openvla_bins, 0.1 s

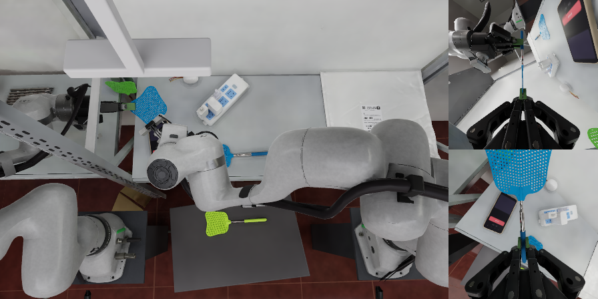R -138 -18 981, -2 -21 98, 76 -64 -12, 12. L -294 -136 967, 100 -2 0, 0 -19 98, 3. Camera 1364, 0 -25 -97

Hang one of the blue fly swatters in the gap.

128 128 128 128 128 128 14 128 128 128 128 128 128 0
